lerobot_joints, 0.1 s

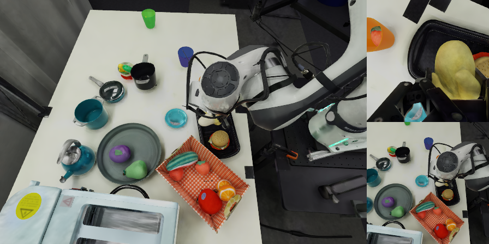R joints 4 7 3 -138 -25 131 -1, 443 -6 153, -15 -34 -93, -48 85 -23, 57. Camera 551 340 746, 2 -45 -89, -100 -5 0
{"j1.pos": 3.9, "j2.pos": 7.1, "j3.pos": 3.2, "j4.pos": -137.6, "j5.pos": -25.3, "j6.pos": 130.8, "j7.pos": -1.4, "grip.pos": 64}

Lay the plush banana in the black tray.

{"j1.pos": 2.9, "j2.pos": 10.0, "j3.pos": 1.2, "j4.pos": -141.1, "j5.pos": -35.3, "j6.pos": 136.8, "j7.pos": -3.3, "grip.pos": 20}
